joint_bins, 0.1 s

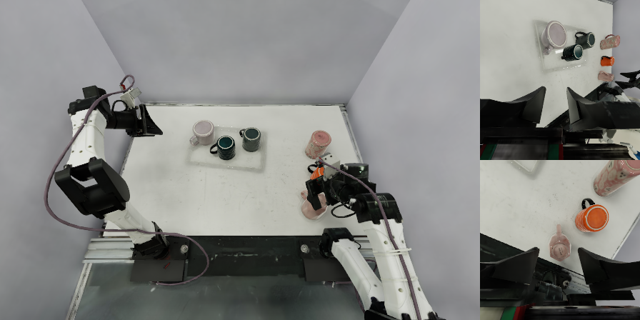R joints 2 38 44 -59 -13 -19, 168 -272 166, 58 24 -77, 43 -90 4, 84. L joints 21 102 99 -65 46 17, 381 332 242, 50 -58 -65, -24 -81 53, 46. Camera -112 12 858, 51 0 -86, 0 -100 0

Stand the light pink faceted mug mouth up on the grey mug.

122 126 127 125 125 123 255 128 128 128 128 128 128 141
